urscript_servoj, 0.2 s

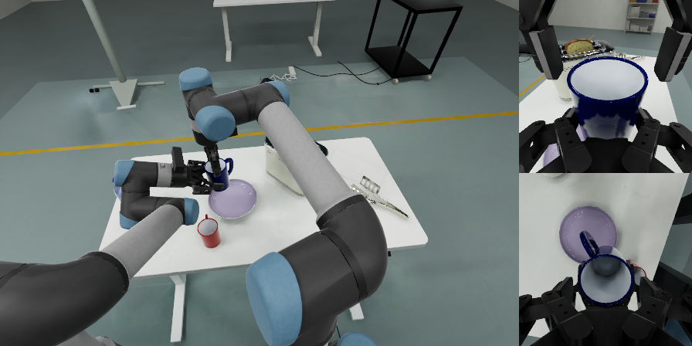R joints -158 -74 65 -81 -90 97, 510 100 291, 0 0 -100, -97 -26 0, 85. L joints -189 -85 120 -166 -146 44, 511 99 225, 23 -87 -43, -97 -26 1, 67. Camera -83 -27 880, 68 -2 -74, -6 -100 -3
servoj([-2.7584, -1.2993, 1.1399, -1.4159, -1.5668, 1.6922]) # right
rq_move(0) # right
servoj([-3.3004, -1.4784, 2.0868, -2.8891, -2.5429, 0.7612]) # left
rq_move(55) # left

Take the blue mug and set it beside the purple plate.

servoj([-2.7593, -1.2912, 1.0906, -1.3724, -1.5678, 1.6921]) # right
rq_move(176) # left
